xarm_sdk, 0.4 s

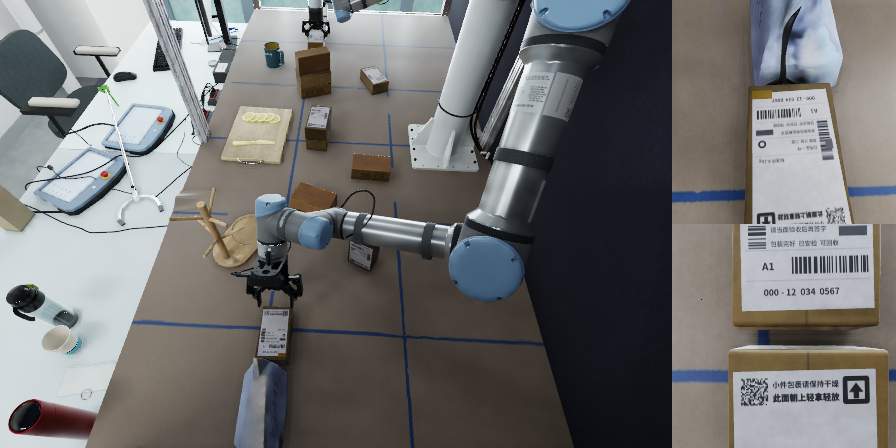R 565 -757 40, 0 0 -100, -100 1 0, 85. L 576 757 79, 0 48 -88, 100 -1 0, 87. Camera 408 1111 1003, 1 -57 -82, -100 -3 1
right.set_servo_cartesian([565.1, -757.4, 40.2, -179.9, 0.1, -90.8])
right.set_gripper_position(824)
left.set_servo_cartesian([576.3, 757.1, 78.9, -179.8, -28.8, 89.3])
left.set_gripper_position(845)

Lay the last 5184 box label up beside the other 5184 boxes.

right.set_servo_cartesian([565.0, -756.0, 33.9, -179.9, 0.1, -90.4])
right.set_gripper_position(850)
left.set_servo_cartesian([576.4, 757.1, 78.8, -179.9, -28.8, 89.3])
left.set_gripper_position(850)
